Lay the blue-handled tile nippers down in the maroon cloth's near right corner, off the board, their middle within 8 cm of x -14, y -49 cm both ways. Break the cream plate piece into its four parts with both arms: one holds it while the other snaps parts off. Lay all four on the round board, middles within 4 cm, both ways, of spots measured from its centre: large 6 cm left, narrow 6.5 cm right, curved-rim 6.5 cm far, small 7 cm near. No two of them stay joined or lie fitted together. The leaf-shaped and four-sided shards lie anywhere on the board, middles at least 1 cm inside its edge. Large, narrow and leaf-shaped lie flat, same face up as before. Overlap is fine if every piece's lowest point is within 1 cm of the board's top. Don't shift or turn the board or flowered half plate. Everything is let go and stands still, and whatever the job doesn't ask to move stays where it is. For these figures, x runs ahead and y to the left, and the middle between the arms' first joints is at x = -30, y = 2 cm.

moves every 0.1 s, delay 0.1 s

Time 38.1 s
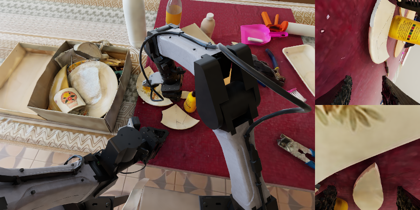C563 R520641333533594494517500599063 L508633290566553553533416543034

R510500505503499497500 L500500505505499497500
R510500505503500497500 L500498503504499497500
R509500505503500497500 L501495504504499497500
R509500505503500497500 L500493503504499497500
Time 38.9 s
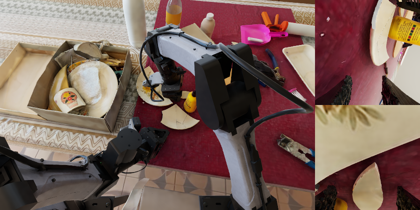C563 R520641333533594495516500599063 L509634290567550554531414541034

R509500504502500497500 L499498502
R508500503502500498500 L499499502
R507500502
R506500502
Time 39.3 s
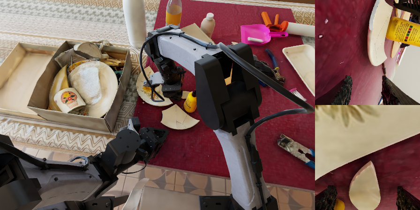C563 R520641334534594497516498599063 L509633291568548556529413540034

R505500501
R504499500
R502499499
hold
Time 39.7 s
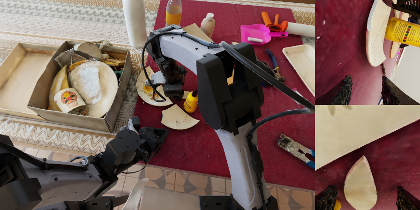C563 R522641335534594498516497599063 L509633291567548556530413539034

hold
R500499498499500499460
R500499498499500499460
R499499498499500500460
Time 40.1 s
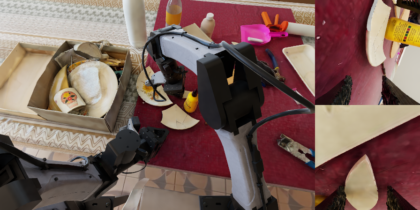C563 R522641335535594498516496599038 L509633291567548556530413539034

R497499497499500500468
R497499497499500500469
R497499497499500500469
R495490499
R493480501499500499490
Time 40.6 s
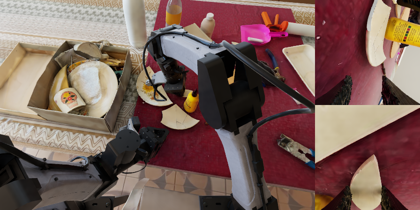C563 R523641335535594498516496599032 L509633291567548556530413539034

R491471503
R489468504499500498490
R500476510498501502490
R510485518497501506490
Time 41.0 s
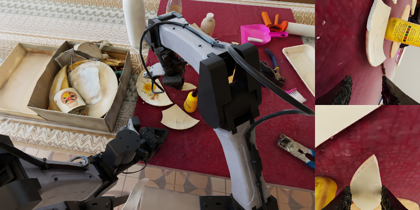C563 R520632339534594500516494599032 L509633291567548556530413539034

R525491517497502507490
R537494517497503508490
R542496508497502506490
R540495503498501505490
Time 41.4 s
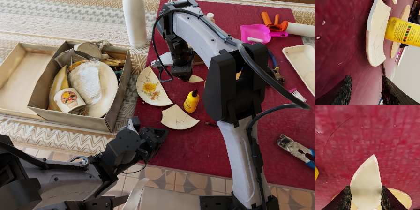C563 R529629345530595498520495598032 L509633291567548556530413539034

R535493501500500505490
R533484504504500506490
R534476508508501506490
R536475507509501505490
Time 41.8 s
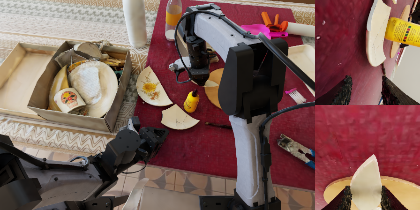C563 R544633342530595489523504597032 L509633291567548556530413539034

R537479502508502503490
R537483497507502502490
R535485495507501501490
R533485491508501500490
